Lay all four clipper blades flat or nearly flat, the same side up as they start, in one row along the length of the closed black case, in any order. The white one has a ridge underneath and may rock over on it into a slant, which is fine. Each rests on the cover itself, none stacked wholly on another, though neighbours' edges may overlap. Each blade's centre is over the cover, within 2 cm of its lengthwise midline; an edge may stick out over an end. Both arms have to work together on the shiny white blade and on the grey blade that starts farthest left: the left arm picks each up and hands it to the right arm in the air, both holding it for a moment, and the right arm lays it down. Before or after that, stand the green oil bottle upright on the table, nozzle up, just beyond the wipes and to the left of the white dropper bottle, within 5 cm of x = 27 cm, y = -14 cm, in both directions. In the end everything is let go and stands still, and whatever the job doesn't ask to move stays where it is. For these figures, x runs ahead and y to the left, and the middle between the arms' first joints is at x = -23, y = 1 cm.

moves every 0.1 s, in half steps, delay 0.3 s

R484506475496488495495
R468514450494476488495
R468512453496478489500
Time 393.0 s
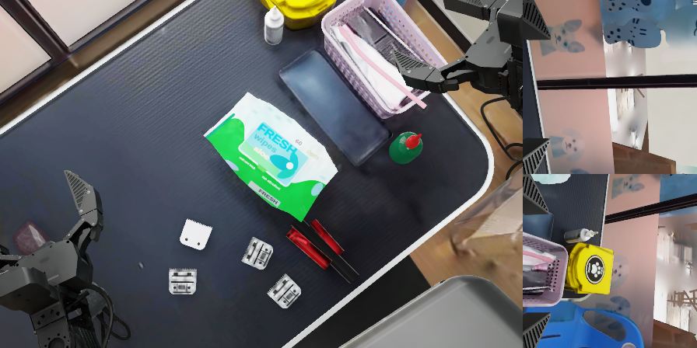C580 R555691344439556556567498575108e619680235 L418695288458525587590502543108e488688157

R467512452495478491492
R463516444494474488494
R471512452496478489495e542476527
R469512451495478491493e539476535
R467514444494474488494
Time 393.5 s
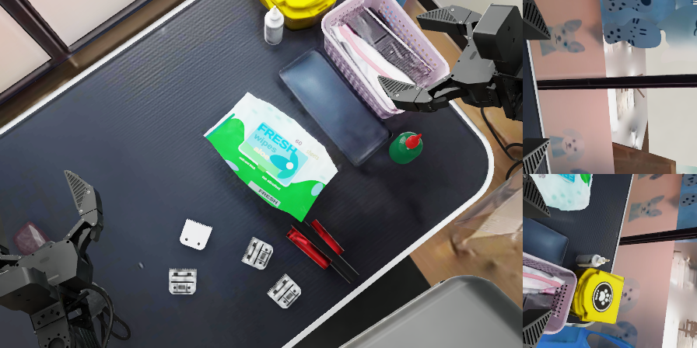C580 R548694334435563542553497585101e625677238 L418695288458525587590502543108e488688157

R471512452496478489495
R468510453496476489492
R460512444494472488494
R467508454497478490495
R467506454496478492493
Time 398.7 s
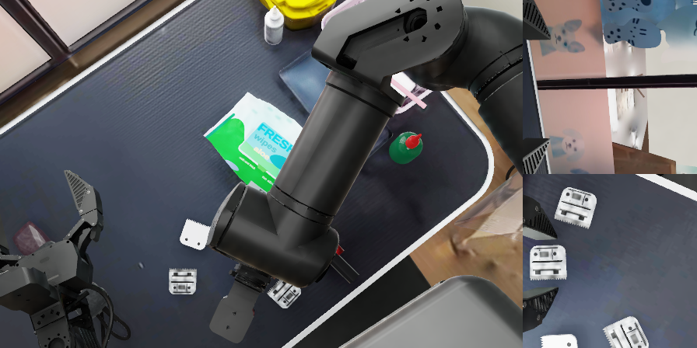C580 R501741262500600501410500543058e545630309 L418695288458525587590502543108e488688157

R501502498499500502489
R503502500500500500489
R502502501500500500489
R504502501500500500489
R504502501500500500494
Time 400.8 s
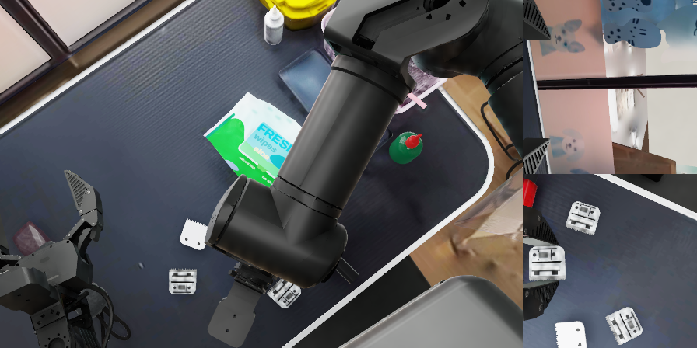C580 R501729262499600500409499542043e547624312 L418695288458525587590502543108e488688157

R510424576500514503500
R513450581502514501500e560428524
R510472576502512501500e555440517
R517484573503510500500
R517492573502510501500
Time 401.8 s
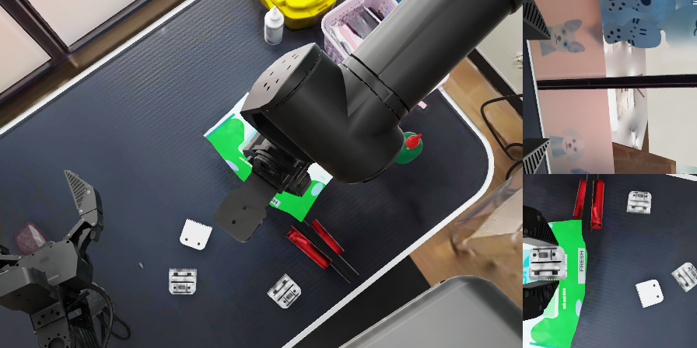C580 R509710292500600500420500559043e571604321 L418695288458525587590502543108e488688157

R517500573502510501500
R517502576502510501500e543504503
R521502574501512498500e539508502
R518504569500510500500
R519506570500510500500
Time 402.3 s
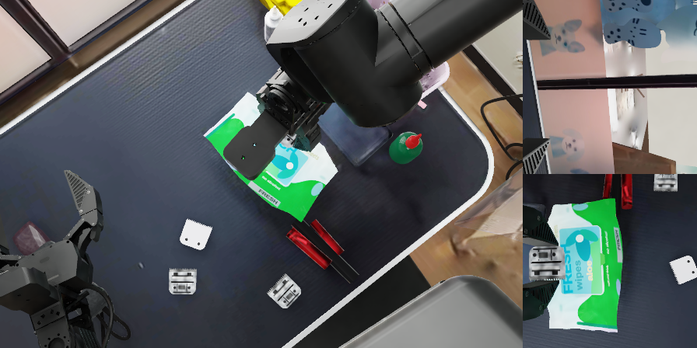C580 R512710308500600500424500565043e581601322 L418695288458525587590502543108e488688157

R519506573500510500500
R518514572500510500500
R518524572500512500500
R519528567501512498500
R517546551501512498500
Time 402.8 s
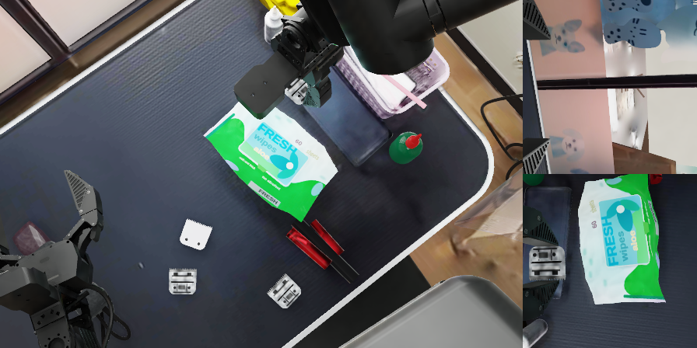C580 R517711327500600499430500571043e590602322 L418695288458525587590502543108e488688157

R512562537500510500500e499546504
R513566525498508499500e496550505
R510544513498506499500
R504534508
R498534506500502500500
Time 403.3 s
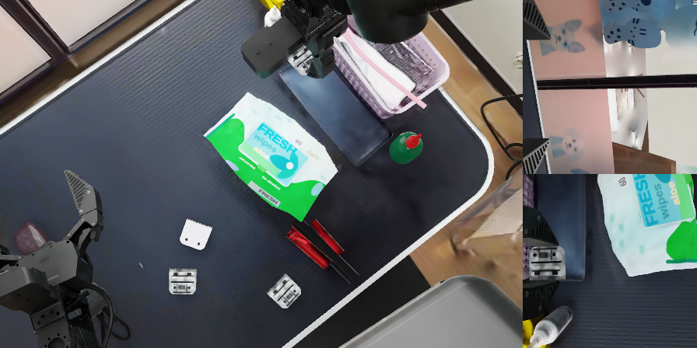C580 R521720341500600500437499577043e591608323 L418695288458525587590502543108e488688157

R500536503
R500532500
R500526500
R500520500
R502516501
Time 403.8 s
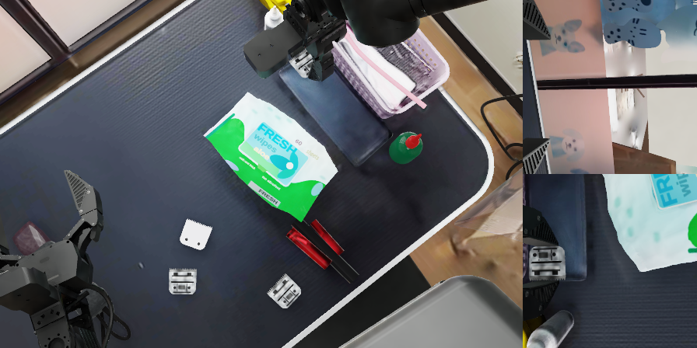C580 R522728343500600500439500579043e589613323 L418695288458525587590502543108e488688157

R502516501
R500518503
R502518501500502500500
R500514500
R500508500
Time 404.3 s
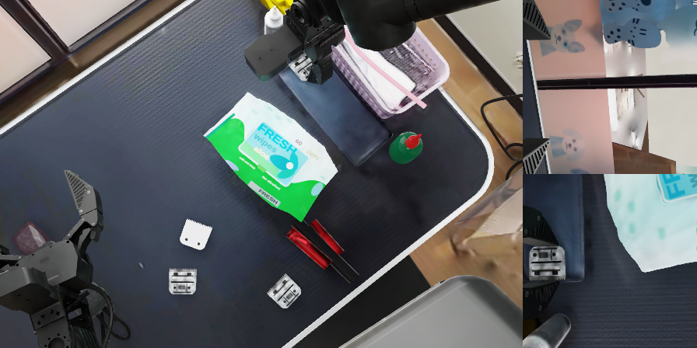C580 R522733343500600500439500579043e588616323 L418695288458525587590502543108e488688157

hold
hold
hold
R500504500500500500514
R498504499500500500509
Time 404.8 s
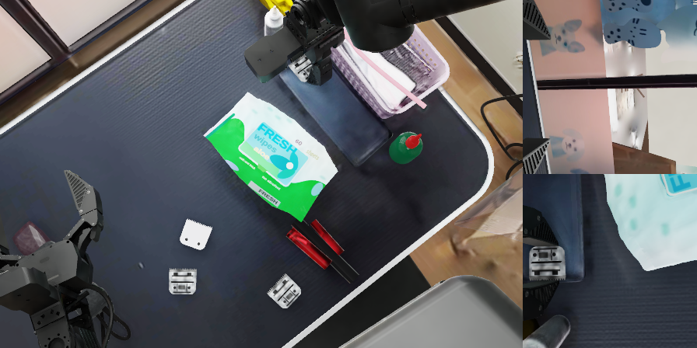C580 R522734343500600500440500580043e588617323 L418695288458525587590502543108e488688157

R499460489500498500507
R499416479
R492406458
R488422433502496501500
R489448423502494501500
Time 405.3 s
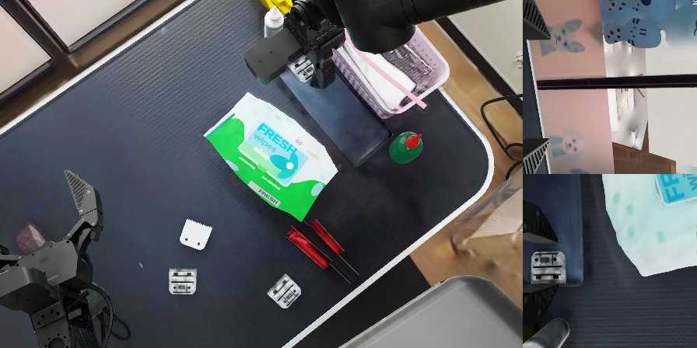C580 R522730341501600499440501580051e588615323 L418695288458525587590502543108e488688157

R490462431502494501500e507500500
R495472438e504508501
R492482431499496502505
R493486427499496502505
R492488428
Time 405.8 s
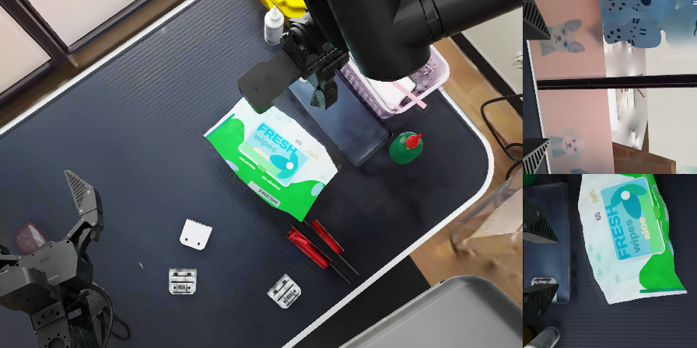C580 R520715326501600501438500578051e591609323 L418695288458525587590502543108e488688157

R494492430498496499500
R492496425500494500500
R492498428
R493500427
R493500424497496500500
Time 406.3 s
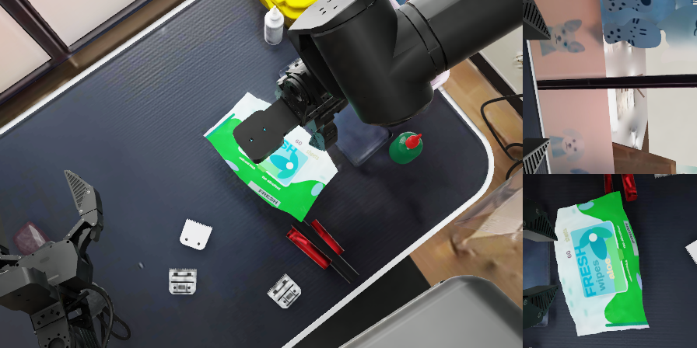C580 R519712311500600500437500577055e588611323 L418695288458525587590502543108e488688157

R493500424497494500500e455522496
R492502425497494500505e449520494
R490500431500496500505
R491502433
R492510428498496499500e443498489
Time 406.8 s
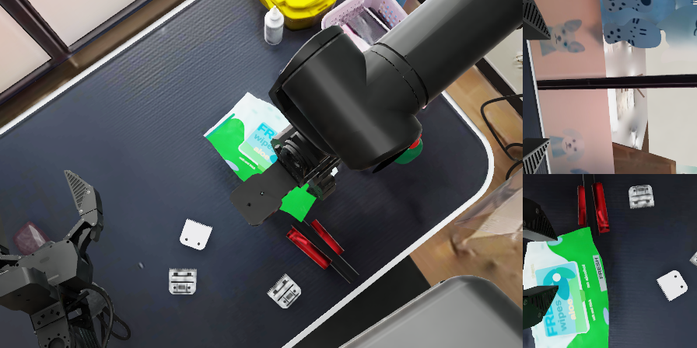C580 R517712291500600500434500575056e577619323 L418695288458525587590502543108e488688157

R494516430e439474488
R497514442501496498500
R499522446
R497532442501496498500e443488479
R498534443e444490477
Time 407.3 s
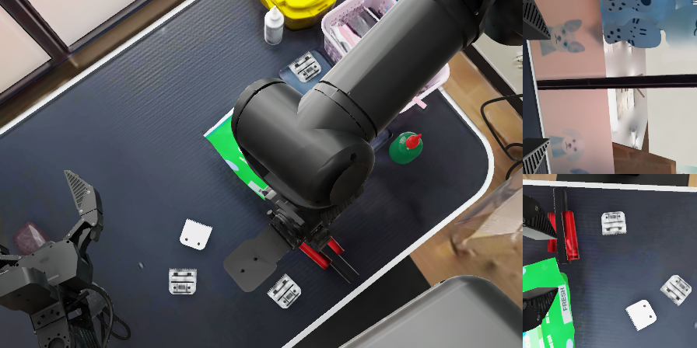C580 R515713273499600500432500573060e563621319 L418695288458525587590502543108e488688157

R499538452503496500500
R498546453501496498500
R504546452
R503530470
R504524475498498499500
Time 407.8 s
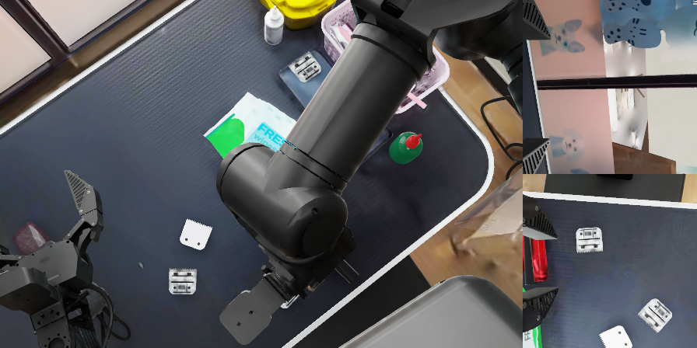C580 R513721259499600500430499571060e550622314 L418695288458525587590502543108e488688157

R501524478
R501524478
R501522483e493534487
R501518486500498500500e496534489
R502514484
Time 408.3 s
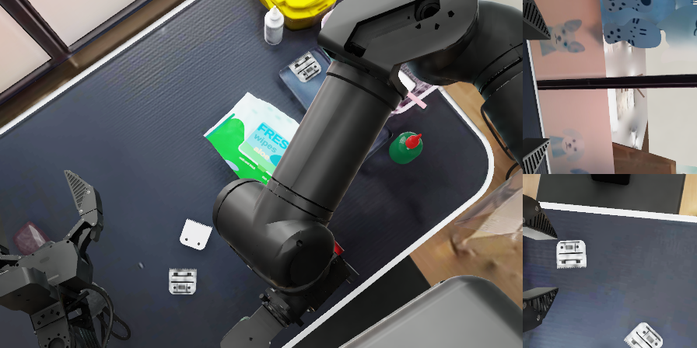C580 R513729251500600500429500570060e545628310 L418695288458525587590502543108e488688157

R500510487
R499510492
R500512493
R502512491e497524490
R502508494e500522493
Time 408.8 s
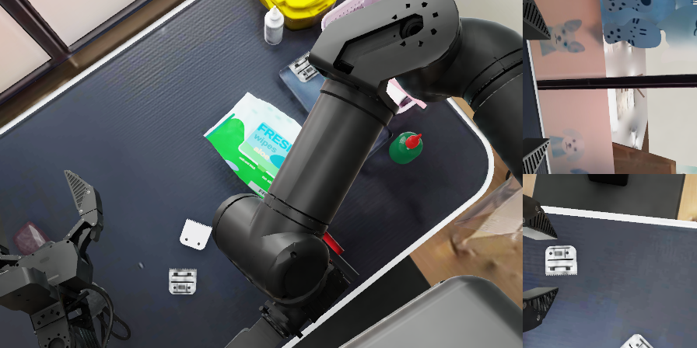C580 R513732248500600499428500570060e544633308 L418695288458525587590502543108e488688157

R502504494
hold
hold
hold
R502522501
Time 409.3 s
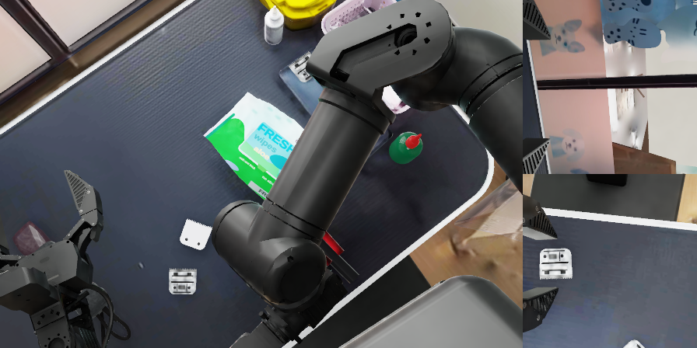C580 R513734246500600499428500570060e544637307 L418695288458525587590502543108e488688157

R502546501
R506540499501500498494
R507522498500500497494
R501508498500500500489
R502504501500500500489
R503502500500500500489
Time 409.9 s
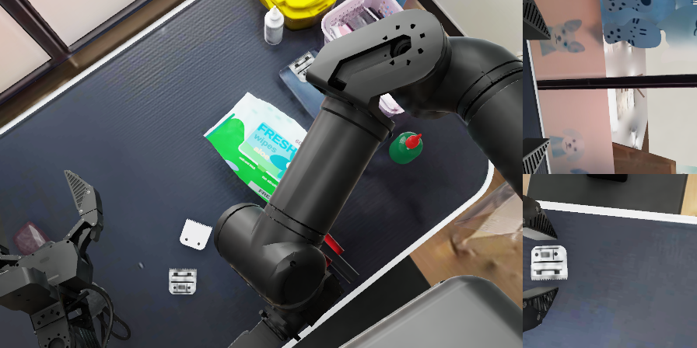C580 R513740246500600500428500570057e544640306 L418695288458525587590502543108e488688157

R502502501500500500489
R503502502501500498489
R503500502501500498489
R503502502501500498489e504510498
R503502502500500500494e506510499
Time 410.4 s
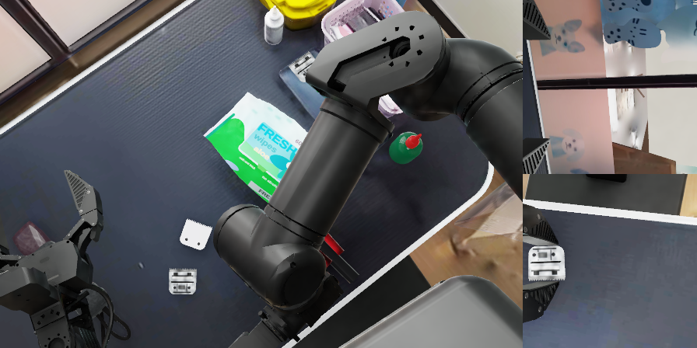C580 R512740246499600500428500569045e544641305 L418695288458525587590502543108e488688157

R504502501500500500494
R503456502500500500494
R503412502500500500504
R491432505
R491478505
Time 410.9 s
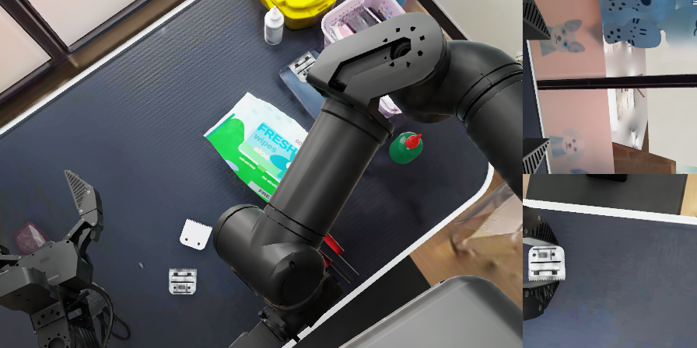C580 R512740246499600500428500569043e545642305 L418695288458525587590502543108e488688157

hold
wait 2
R509482525 L519512495497508500495
R516466548500502500500 L539524489493514500495
R511464554 L540528488491516498500e465478453
R511464554500504500500 L543526490491516498493e457476451
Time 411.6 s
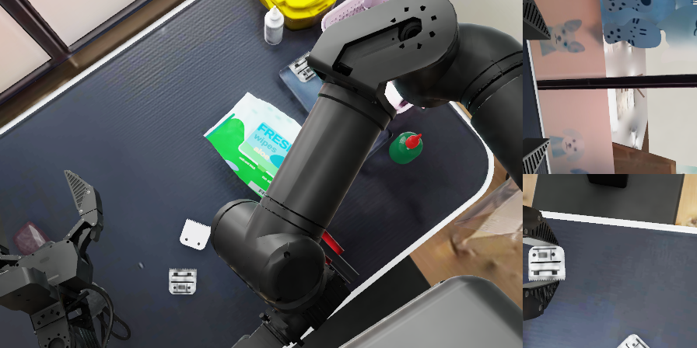C580 R513729246500600500428500569043e544635307 L418695288458525587590502543108e488688157

R515462559 L545530487492518501495
R512464557502504501500e542446530 L547528488493516500500
R514466554e543440526 L543530487491516498493
R516464565503504502500 L547530488491518498494
R515468559 L543528487493516500500
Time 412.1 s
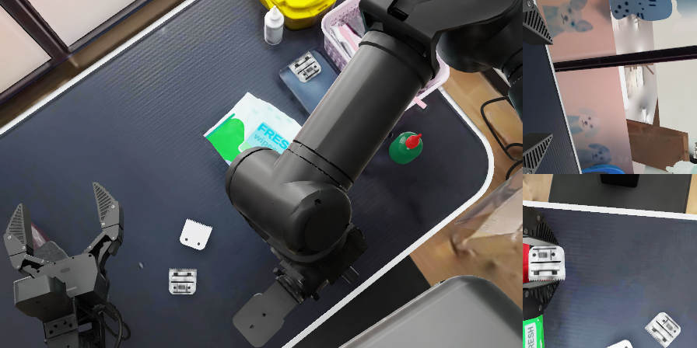C580 R518721259501600499429501571043e554628315 L428700285470531590595504530100e481683148

R513472558 L543528487493516500493e480482477
R517474563500504503500e563456516 L545532487491516498495e477482477
R516478558e559448512 L543530487491516498500
R517482566504504501500 L545528487491516498493
R520488569 L545530487491518498494
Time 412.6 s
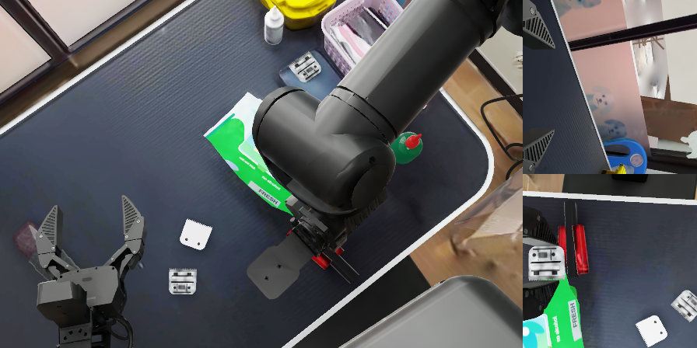C580 R523713274501600499432501573043e569618321 L439708282485538591599505515091e478679142

R518490562500504500500 L543528487493516500500
R519494560500506500500e561466499 L541528486493516500494
R522502567e562462498 L548532487491518498495
R524504567503504500500 L543528487493516500500
R525514560 L543528487493516500493
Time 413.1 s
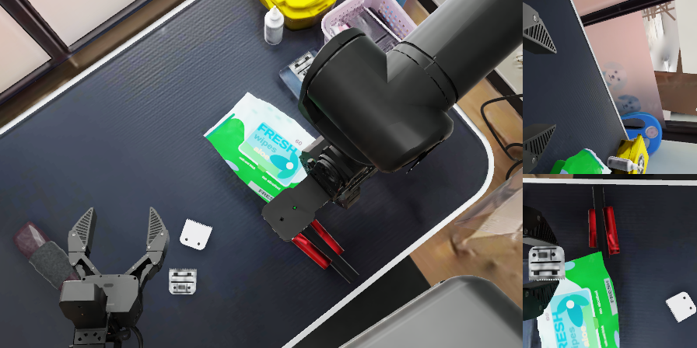C580 R527710289500600499434501575043e585611323 L450714279498544590600505500083e473676139

R524522561502504501500 L547532485491516498494
R524524557 L541528486491516498500
R521532554500506500500 L541528486491516498494
R520536553500506500500 L540528488492516501495
R521536549501506498500 L540526491493516500500
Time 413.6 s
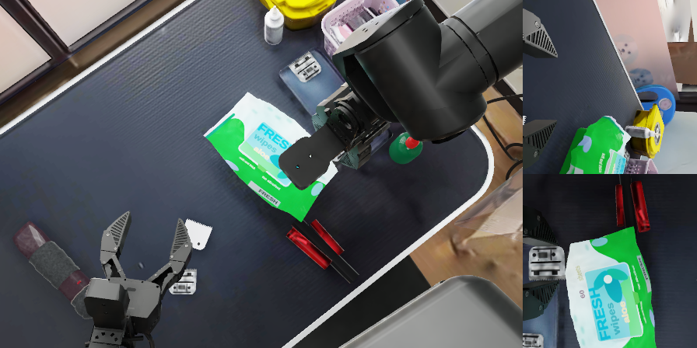C580 R532713303500600500435500576043e597607322 L460720277510549587599503487075e469674138

R512522530 L524516495496510499500
R510520523 L516512495497506500494
R509524522 L519512495497508500495
R511524521498504499500 L520514493496508499500
R511520516 L515510497497506500500
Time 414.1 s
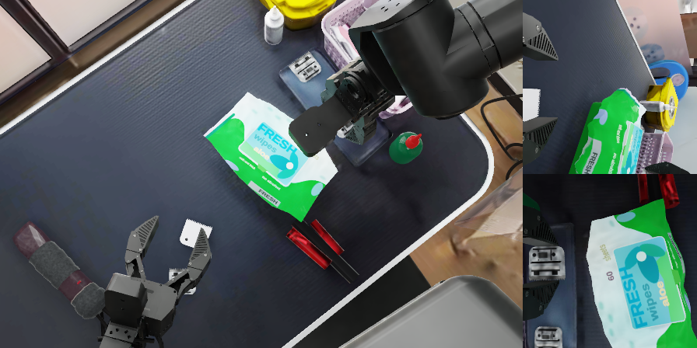C580 R536720315499600501438499578043e603608321 L469727274521554581596501474069e465673138

R508516516 L512508497497506500500
R506512512 L510508497
R506510512 L507506498497504500500
R505512509 L510506497
R505512509 L508504499499504502500
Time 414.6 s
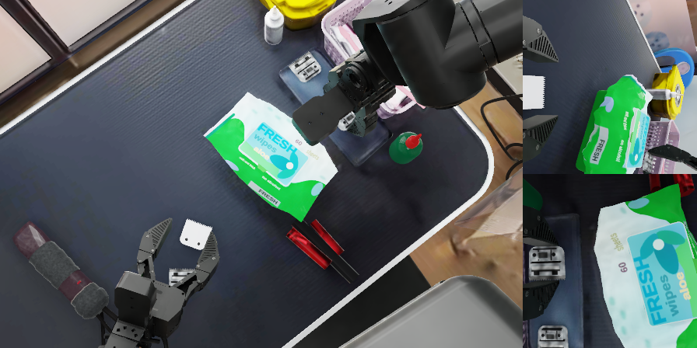C580 R537725319500600500439500579043e604610321 L473729273526556579595500469065e464673139

R505510509 L511506499
R504506508 L506504499
R503504502
hold
hold
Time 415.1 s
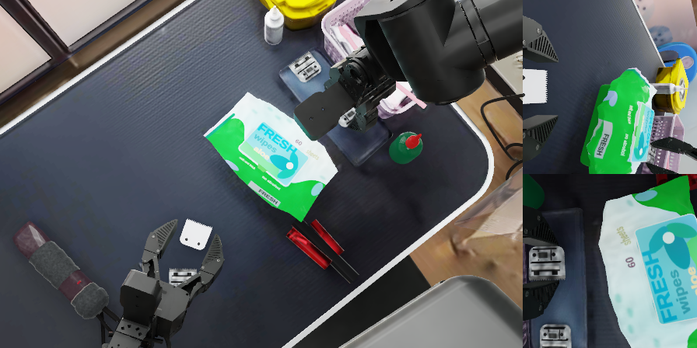C580 R538727321500600500439500579043e604611321 L475730272528557577594500466065e463673139

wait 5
R500528503 L496526502
R500556503 L492552504500498500500
R504544495500502497514 L497540500498498499494
R505518494500500497509 L503514500498498499494
R497500498500498500506 L500498503501498498489
L502498501501500498489
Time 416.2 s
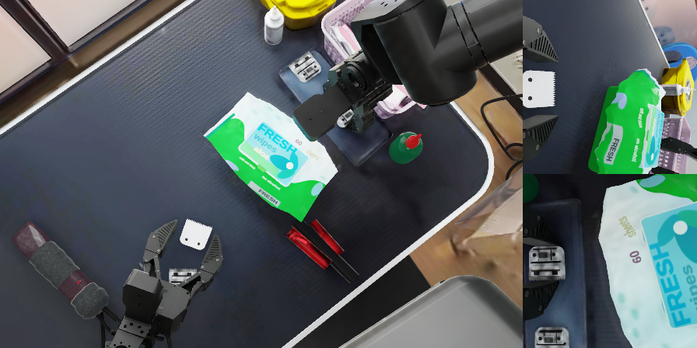C580 R538732322499600500439499580043e602613321 L474735272527557577594501466065e464674141

L500500500500500500489
L500500500498500499489
L500500500500500500489
L500498500500500500489
L500500500500500500489
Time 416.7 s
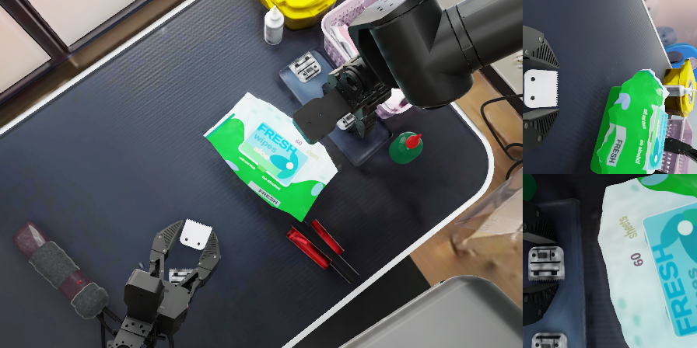C580 R538735322500600500440500580051e601614322 L474737272527557577594500467051e464675141

L500500500500500500494
L500500500500500500494
R495472496500502500500 L500486500500500500494
R492442494 L500472500500500500504
R484428498500504503500 L500466500
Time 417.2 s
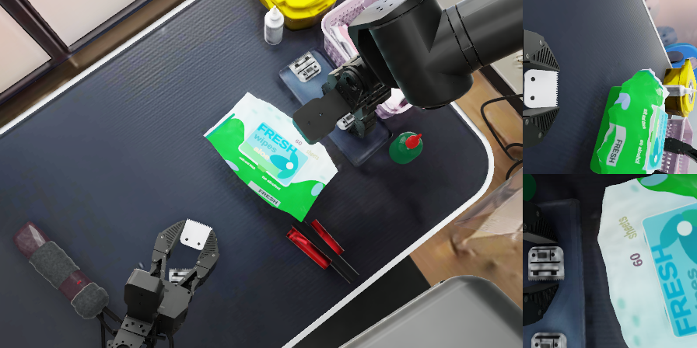C580 R538735322500600500440500580051e601614322 L475737272527558577594500467045e464675141

R472434491500510503500e501492498 L502470504
R458442483502514501500e479504504 L501472508500498500500
R456454476500514503500 L501476511500496500500
R449462471499514502505 L502482514501492498500
R444468467500516500505 L503486515501488498500
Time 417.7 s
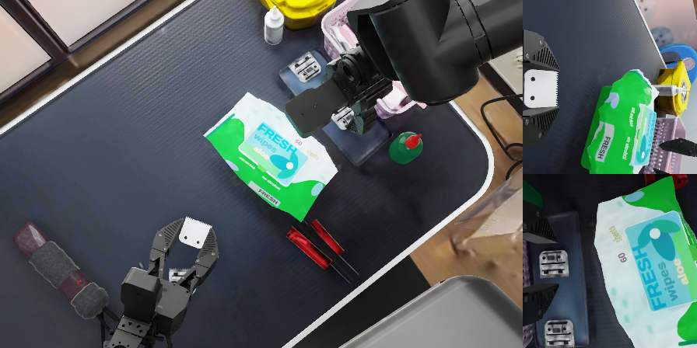C580 R535721319501600500444500583051e601610321 L475731273527558577595500467045e464674140

R444474472500514500500 L504490511500490500500
R443484469499514502500 L509492512500490500500
R440490466499516502500 L507496513500488500500
R442494463497514500500e431496498 L510496513501490498500
R441498465499516502505e428484495 L508496516501492498500
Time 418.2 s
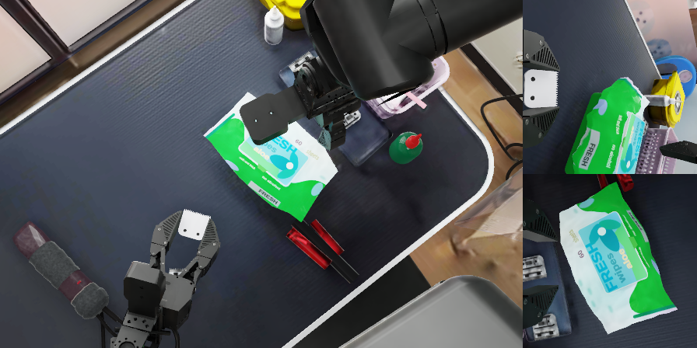C580 R523712312500600501456500590055e589613323 L475728276520558579597500475045e467676141

R440498474503518500505 L508496519500490500500
R445500473501516498500 L507494520500490500500
R444502472500516500500 L510494520501490498500
R440502469500516500500e433482482 L506498522500488500500
R446502471500514500500e439480481 L510498520500490500500
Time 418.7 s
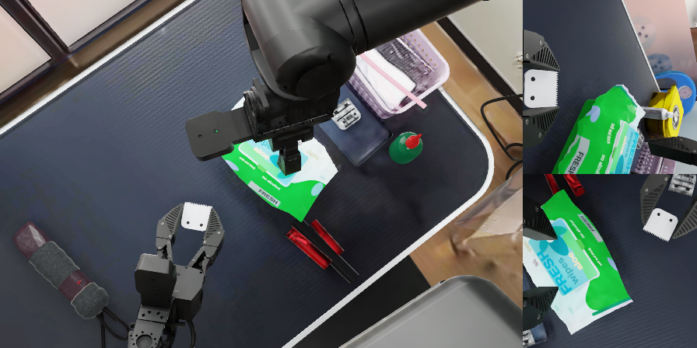C580 R508711303500600500469500595058e571613322 L476727280512558581599500485045e472679143

R446500476501514498500 L509496522502490501500
R445502473501514498500 L507496520500490500500
R448502473502512501500 L509498517501492498500
R471500485500508500500 L504496511
R476500489500508500500 L504500508500496500500
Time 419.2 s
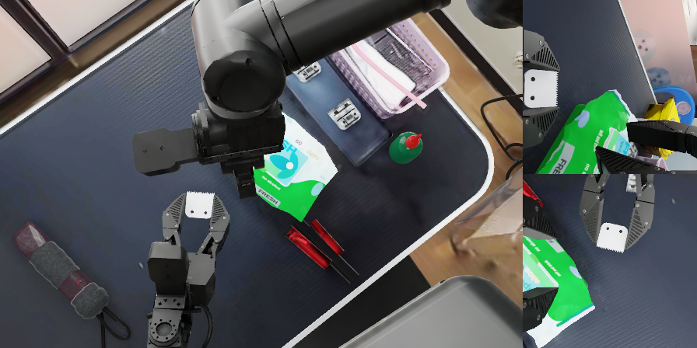C580 R493711294500600500482500598059e556610317 L477727284504558582600500495045e478682147

R471500488500508500500 L503500510500494500500
R473502486500506500500e475516486 L507498510
R479502491501506498500e482520491 L504500508500496500500
R485502486498506499500 L502500507
R487502487 L504498505
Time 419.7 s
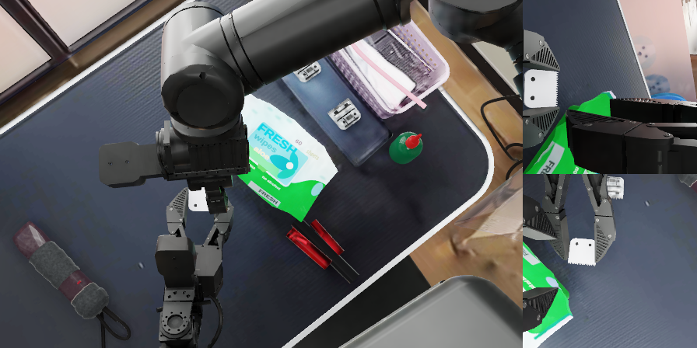C580 R485711290499600500490500599059e548610313 L478727287500557582600500501045e482684149

R486502492500504500500 L501500506500498500500
R489502491 L501498506
R490502493500504500500 L504500505500498500500e489502504
R489502494e495518496 L502500504e488502503
R494502498e497518498 L503500502
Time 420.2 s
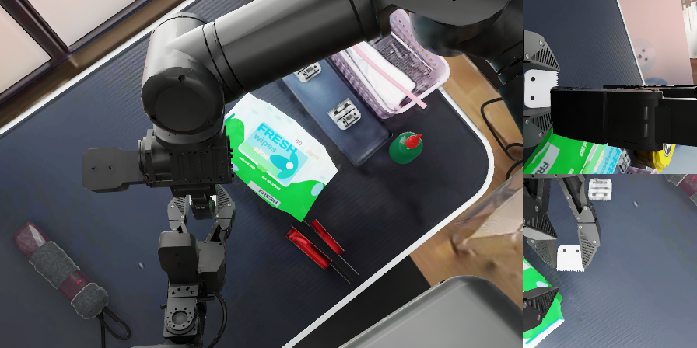C580 R481711287500600500493500600059e544612311 L478727288498557582600500503045e483684150

R498502493
hold
hold
hold
hold
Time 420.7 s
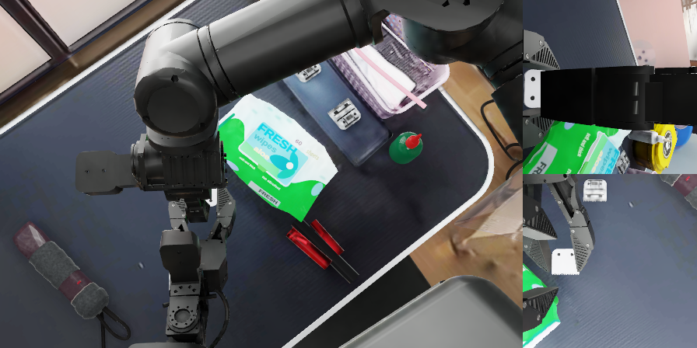C580 R479712286500600501495499600059e543614310 L478727289497557582600500504045e482685151

hold
L499472502
L499448502
L495436506
L494462505
L495470504
Re503514502 L496470502
Re503516502 L496464505
L496472502
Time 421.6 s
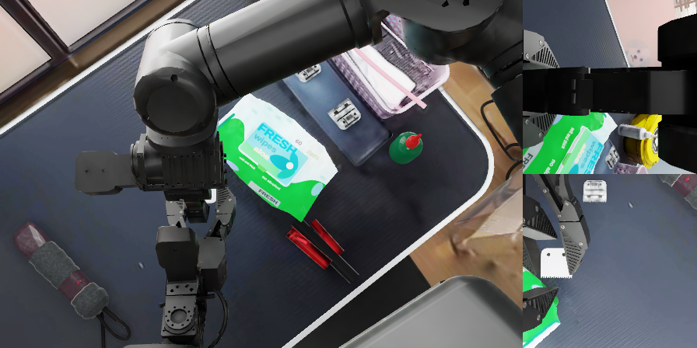C580 R479712286500600501495499600059e543615310 L478718289497558582600500503045e481685152

L496478502
L496484502e488500503
L496484502e486500505
L494486501
L496484502
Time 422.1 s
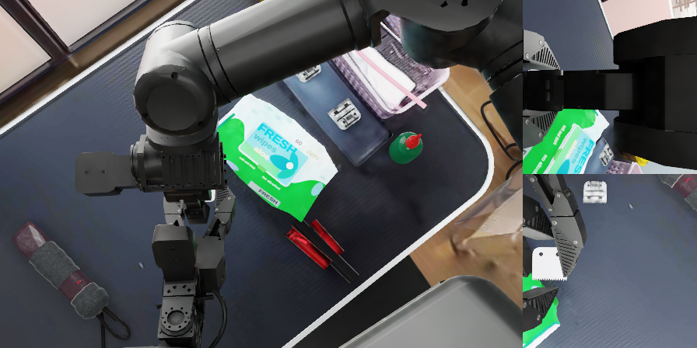C580 R479712286500600500495500600059e543616310 L479712289498558582600499503045e481686154

L496484502
L496488502
L496492502
R500500500500502500494e502510501 L496494502
R500500500500502500494e502510501 L496494502
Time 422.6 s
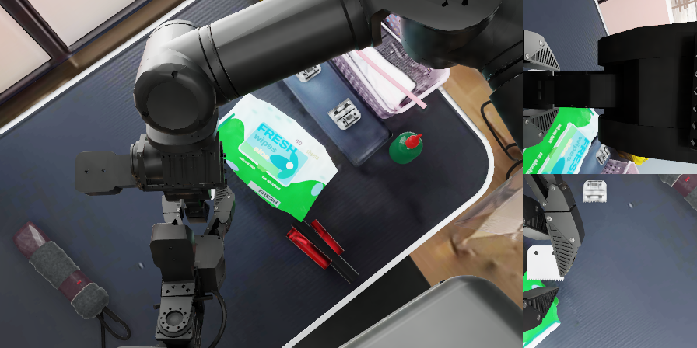C580 R479712286500600501495499600059e543617310 L478710289497558582600500503045e480686155

R501502498497500500489 L496496502
R500500500500500500489 L497498500
R500500503500500500489
R500500500500500500489
R498500499500500500489
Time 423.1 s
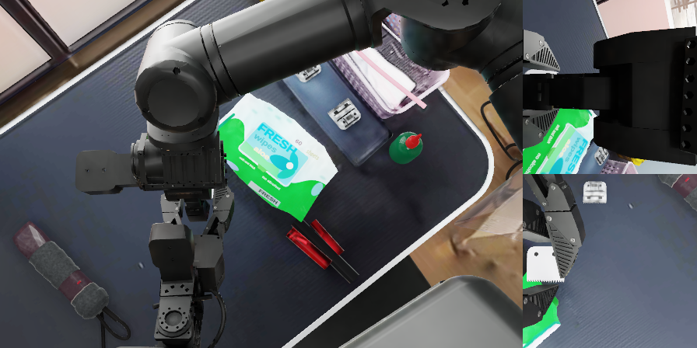C580 R479712286500600500495500600051e543618311 L478709289497558582600500503045e480687155

R498500499500500500489
R500500500500500500494
R500500500500500500494
R500500500500500500494
R500500500500500500504
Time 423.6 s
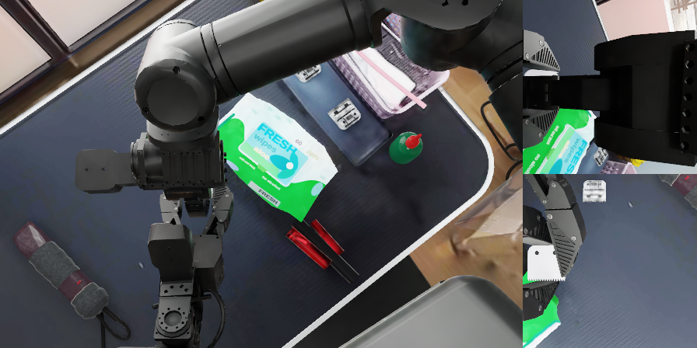C580 R479712286500600500495500600043e544618311 L478709289497557582600500504045e480687155

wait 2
L502498501500498500518
L502498501500498500518
L501502498500500500514
L498504499499500502505
L498504499
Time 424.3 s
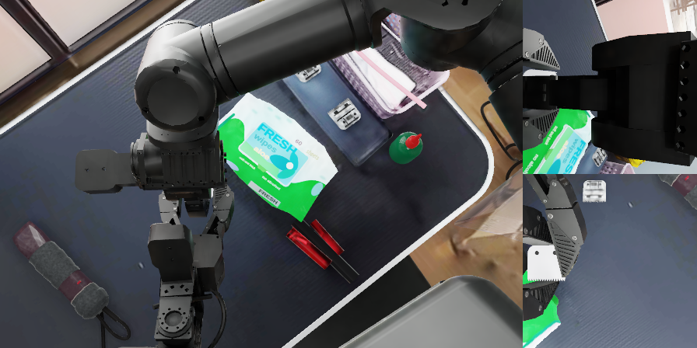C580 R479712286500600500495500600043e543618311 L478708289496557582600500505052e480687155

hold
hold
hold
R499500514 L500500470
R498500529 L502500441
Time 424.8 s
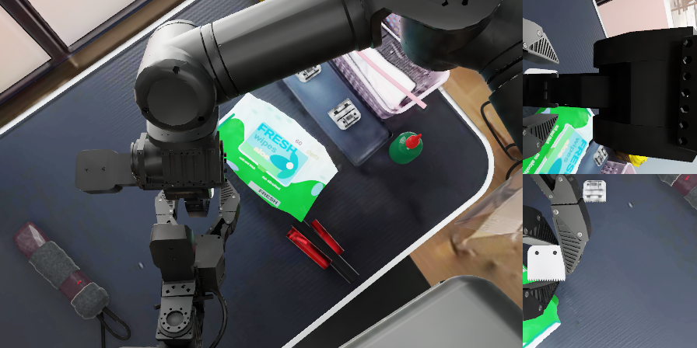C580 R479712286500600500495500600043e544618311 L478709289496557582600500504061e480686154

R497498533 L502504428
R522494537500494500500 L497514448
R545490543500486500500 L492522464
R551490542500486500500 L489526471
R549490538499488502500 L489526471498502499500
R554490539499488502500e553478526 L489528471
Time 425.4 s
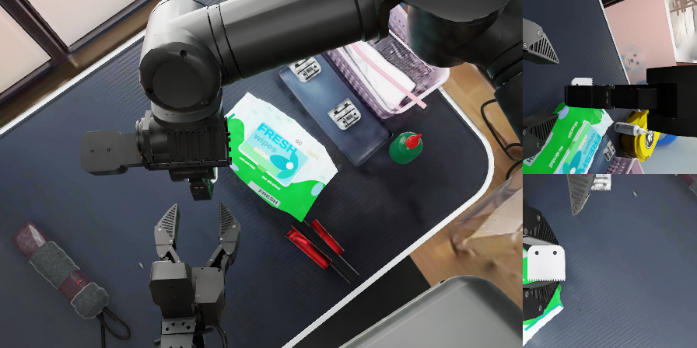C580 R482711294500600500492500600043e547618312 L478709278496557582600500504061e481679141

R551490539500488500500e551468522 L489526471
R550486546503484500500 L492526471
R553488546502482501500 L490526470497502500500
R549490541500484500500 L489526471e488474476
R552502535500482500500e559472512 L488524473
